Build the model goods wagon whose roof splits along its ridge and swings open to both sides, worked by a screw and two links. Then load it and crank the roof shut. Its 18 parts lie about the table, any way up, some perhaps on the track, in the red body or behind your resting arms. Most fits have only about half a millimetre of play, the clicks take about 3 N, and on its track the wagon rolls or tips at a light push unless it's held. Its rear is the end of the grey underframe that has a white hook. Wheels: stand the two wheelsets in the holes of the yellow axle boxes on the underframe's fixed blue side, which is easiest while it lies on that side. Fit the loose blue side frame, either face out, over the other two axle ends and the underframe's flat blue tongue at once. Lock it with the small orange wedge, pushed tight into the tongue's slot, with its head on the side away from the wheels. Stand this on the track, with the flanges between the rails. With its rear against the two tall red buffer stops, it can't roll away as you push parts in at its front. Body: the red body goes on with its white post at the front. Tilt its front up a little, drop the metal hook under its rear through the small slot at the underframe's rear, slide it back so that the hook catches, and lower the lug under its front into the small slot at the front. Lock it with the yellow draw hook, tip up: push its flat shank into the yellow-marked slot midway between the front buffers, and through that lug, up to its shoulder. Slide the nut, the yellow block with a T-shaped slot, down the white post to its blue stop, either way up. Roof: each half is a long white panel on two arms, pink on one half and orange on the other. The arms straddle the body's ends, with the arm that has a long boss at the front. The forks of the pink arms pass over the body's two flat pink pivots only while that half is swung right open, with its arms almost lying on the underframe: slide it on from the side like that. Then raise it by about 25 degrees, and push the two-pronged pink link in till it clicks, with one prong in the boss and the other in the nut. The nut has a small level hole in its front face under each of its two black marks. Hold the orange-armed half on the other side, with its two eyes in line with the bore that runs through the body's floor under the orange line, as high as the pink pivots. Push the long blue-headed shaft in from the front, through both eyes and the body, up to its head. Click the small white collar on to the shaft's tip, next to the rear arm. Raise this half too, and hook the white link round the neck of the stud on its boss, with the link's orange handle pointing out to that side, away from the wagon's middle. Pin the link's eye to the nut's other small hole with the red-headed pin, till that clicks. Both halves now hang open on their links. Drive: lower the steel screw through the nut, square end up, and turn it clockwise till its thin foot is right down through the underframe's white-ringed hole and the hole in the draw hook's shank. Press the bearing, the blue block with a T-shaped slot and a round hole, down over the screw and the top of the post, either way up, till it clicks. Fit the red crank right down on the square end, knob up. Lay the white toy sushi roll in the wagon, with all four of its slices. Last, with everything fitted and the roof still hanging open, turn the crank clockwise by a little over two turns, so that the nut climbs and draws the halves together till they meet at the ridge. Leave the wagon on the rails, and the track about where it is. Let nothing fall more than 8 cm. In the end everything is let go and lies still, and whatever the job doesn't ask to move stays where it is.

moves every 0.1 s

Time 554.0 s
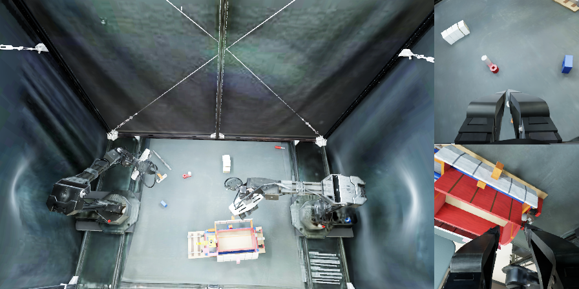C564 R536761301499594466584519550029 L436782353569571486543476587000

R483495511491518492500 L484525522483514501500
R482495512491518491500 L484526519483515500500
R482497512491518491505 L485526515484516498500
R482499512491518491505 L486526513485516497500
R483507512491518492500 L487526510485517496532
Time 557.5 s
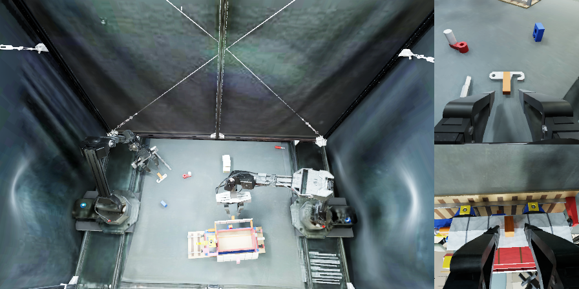C564 R527783306501585447600501503029 L428805362555556438573504568031

R501509492 L506509493
R501508492 L506508494
R501505492 L505507495
R501506493 L505506495
R501506493 L505507494
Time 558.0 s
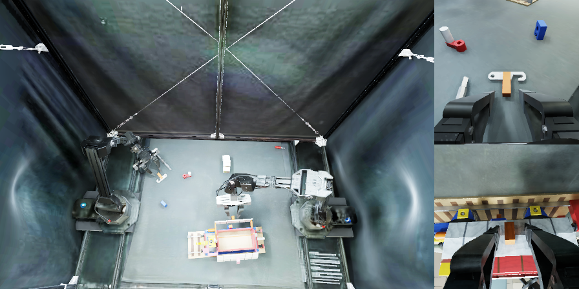C564 R528786304500585447600502503029 L429807361555556438573503568031

R501505494 L504506495
R501502495 L503504496
R501501496 L503504496
R499498498 L502503498
R498496500501499501500 L501502501
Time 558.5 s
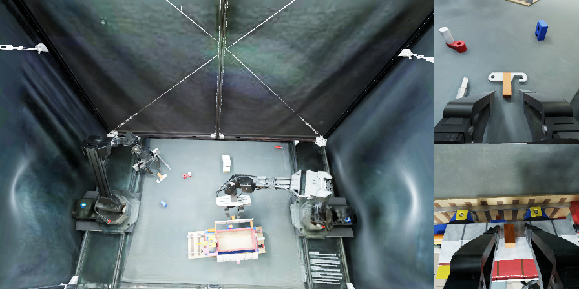C564 R528787303501585447600501503029 L430807360556555438573503568032

R498496501 L501502500
R498496500 L501502500
R497496501 L501502500
R498496500 L501502500
R498496500 L501502500
R497496500 L501502501
R498496500 L501503501
R498496500 L501502501
R497496500 L502502501
R498496500 L501502500
R498495500 L501502500
R497496500 L502502500
R497496500 L501503500
R496497500 L503504501501502501500
R495497500500500501500 L506506502
R495498500 L505507501
R496498500 L505506501
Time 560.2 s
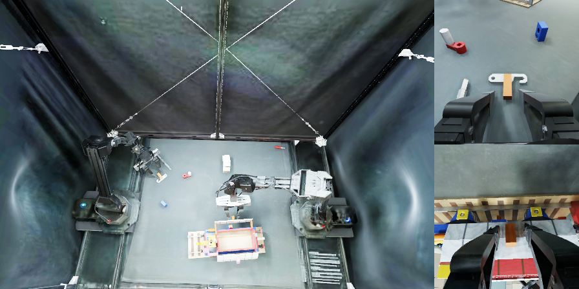C564 R527787304500585447600502504029 L430808360556554437573503568032

R497499500 L503506501
R498498500 L503505501
R500497499 L502504500
R500497499500500501471 L502504500501502502468
R500498500500500501471 L502504500501501502468
